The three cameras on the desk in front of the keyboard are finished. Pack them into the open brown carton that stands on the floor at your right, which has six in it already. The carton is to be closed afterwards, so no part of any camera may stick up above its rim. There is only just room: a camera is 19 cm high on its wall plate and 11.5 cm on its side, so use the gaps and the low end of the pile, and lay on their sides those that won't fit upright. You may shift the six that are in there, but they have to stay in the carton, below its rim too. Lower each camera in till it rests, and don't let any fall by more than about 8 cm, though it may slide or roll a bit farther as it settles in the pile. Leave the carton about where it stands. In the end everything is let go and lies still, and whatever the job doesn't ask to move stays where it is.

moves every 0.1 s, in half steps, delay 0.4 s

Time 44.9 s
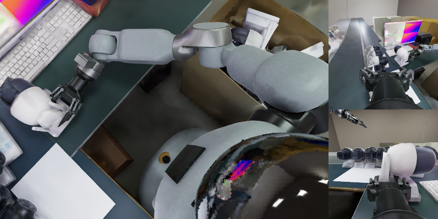C580 R410741283439523424422501563058e539693326 L396677199463557573589500545102e506646110

R498494504
R497494502
R497496502
R498496501
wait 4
R514492508
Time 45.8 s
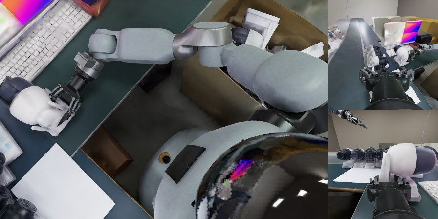C580 R410741284439522424422500563058e539692327 L396677199463557573589500545102e506646110

R531482517
R552476525
R564472527
R585472531503500494490
R601472534507502489490
R615474535513504486490
R623476533513504483490
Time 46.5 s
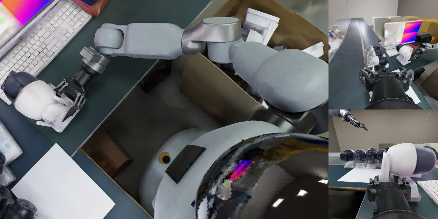C580 R417737288438522425423500563058e548692331 L396677199463557573589500545102e506646110

R630482529515504482490e630458522
R631488530516506479490e625450513
R632492525516506477490
R632494525518506476490
R634498524518506476490
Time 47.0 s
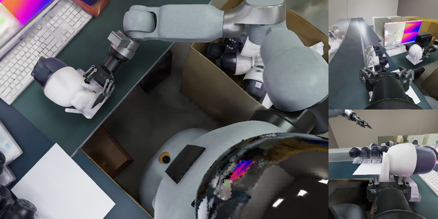C580 R443731298439537429426505567058e575684340 L396677199463557573589500545102e506646110

R634502524520506475490
R636506523521506472490e592402495
R634506520521506472490e583394491
R634510520521508472490
R637512520520508470490
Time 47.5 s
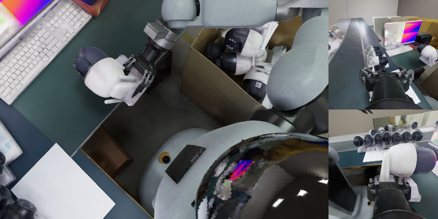C580 R476730306445559441432509573058e603665343 L396677199463557573589500545102e506646110

R640514518520508467490
R637516518521508469490
R641520513520506470490
R644522514519506468490
R644522514519508468490
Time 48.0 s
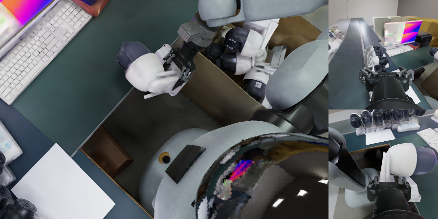C580 R508732313458581458441511580058e621636342 L396677199463557573589500545102e506646110

R641522513519508468490e474386487
R644524509517508469490e465402492
R644526509517508469490
R644528509515508470490
R643530507514506473490
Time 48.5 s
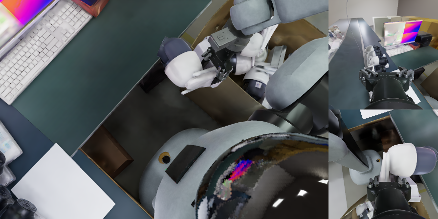C580 R541736318478595477450509586058e623604338 L396677199463557573589500545102e506646110

R644532509515506475490
R645534506513506474490e469488518
R645536506511506475490e473504525
R647540507512506477490
R641546504507504484490
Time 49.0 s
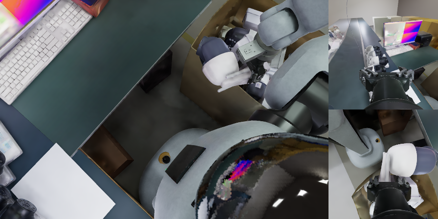C580 R574743321498600493458506591058e617589337 L396677199463557573589500545102e506646110

R633548502503502489490
R621550506502500492490
R609552504
R586552501
R574550504
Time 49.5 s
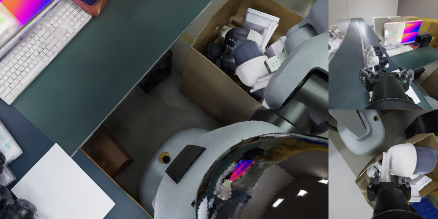C580 R605753323512599502463503593058e613592341 L396677199463557573589500545102e506646110

R550544503
R540538502
R526520501
R521506500
R517498502
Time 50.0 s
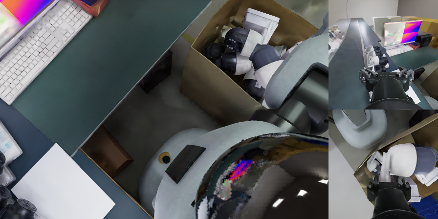C580 R623766323514599502464503593058e617603343 L396677199463557573589500545102e506646110

R514498501
R513498499
R513498499
R512498500
R508498502
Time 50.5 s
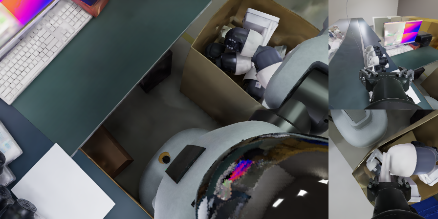C580 R626770324514599502464503593058e618607344 L396677199463557573589500545102e506646110

R505500501
hold
hold
hold
hold
R499514498
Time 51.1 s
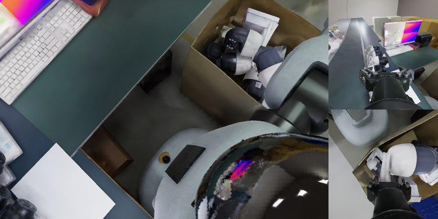C580 R627770324515599502463504593058e618608344 L396677199463557573589500545102e506646110

R499530498
R495550496
R495562499498502501490
R493576500
R491584505
R493584504
R493578504
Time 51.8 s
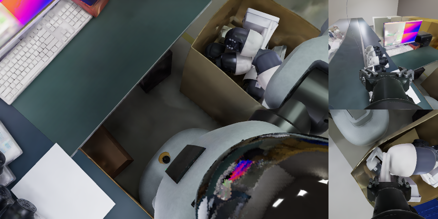C580 R628777322516599502463504593058e620615343 L396677199463557573589500545102e506646110

R497568506
R495562507
R497552506
R495546507
R494536506
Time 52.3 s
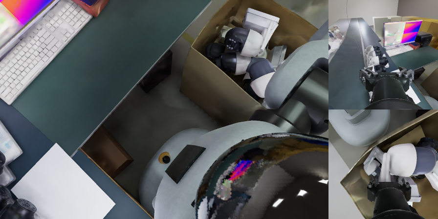C580 R628796322516599501464505593058e625633340 L396677199463557573589500545102e506646110

R492530507
R493516504
R493506504
R493502504
R493502504
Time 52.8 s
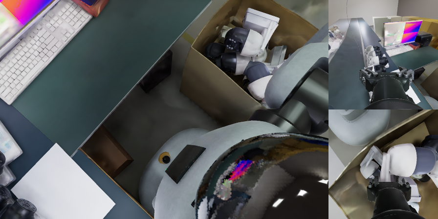C580 R628807322516599501464505593058e626644337 L396677199463557573589500545102e506646110

R493502504
R494500501
hold
hold
R498504501
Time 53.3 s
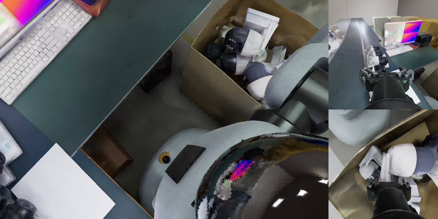C580 R627808322516599501464505593058e626645336 L396677199463557573589500545102e506646110

R498510501
R500512500499502498490
R501512502
R502512503
R501510502
R502510499
R500512500
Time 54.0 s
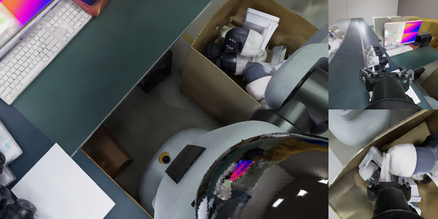C580 R627810322516599501464505593058e625647336 L396677199463557573589500545102e506646110

R500500500
R500500500
hold
hold
hold
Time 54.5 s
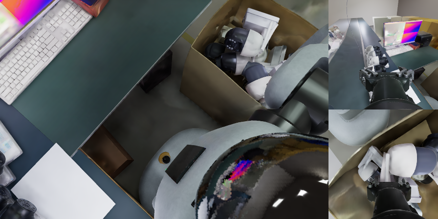C580 R627812322516599500465505593058e625649335 L396677199463557573589500545102e506646110

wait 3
R500500500500500500521
R500500500500500500521
R502500499500500500518
R499500498500500500506
R499500498
hold
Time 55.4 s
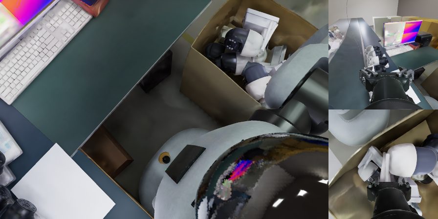C580 R627812323516599501465505593066e625649335 L396677199463557573589500545102e506646110

hold
R496486498
R495470499
R493448500
R494436501
R491418501
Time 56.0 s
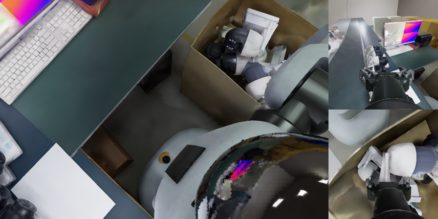C580 R627812323516599501465505593078e625648336 L396677199463557573589500545102e506646110

R490406503
R509398523
R525396539
R541398550
R544404548
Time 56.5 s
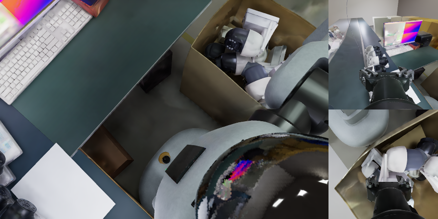C580 R625797323516599501465505593078e625634339 L396677199463557573589500545102e506646110

R542416545
R538426542e459426510
R532438532e461442509
R527446531
R520460523
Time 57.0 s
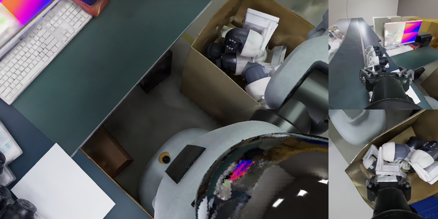C580 R630773333515599501465505593078e619609343 L396677199463557573589500545102e506646110

R519468517
R512482509
R509492504
R504498500
R504498500
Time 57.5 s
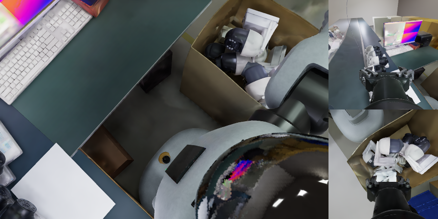C580 R636760341515599501464505593078e612596344 L396677199463557573589500545102e506646110

R504498500
R504498500
R503498501
hold
hold
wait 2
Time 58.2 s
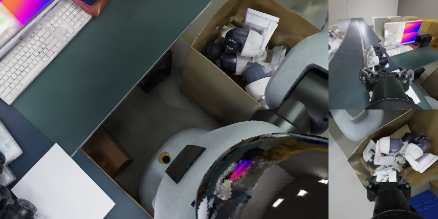C580 R637759341516599501465505593078e611595344 L396677199463557573589500545102e506646110

hold
hold
hold
hold
hold
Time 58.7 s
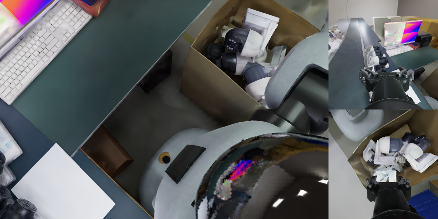C580 R637758341516599501465505593078e611595344 L396677199463557573589500545102e506646110

hold
hold
hold
hold
hold
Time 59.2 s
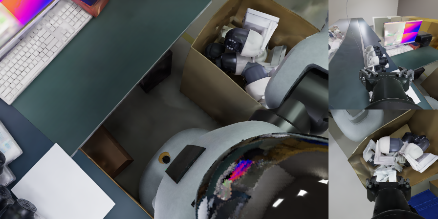C580 R637758341516599501465505593078e611595344 L396677199463557573589500545102e506646110

done
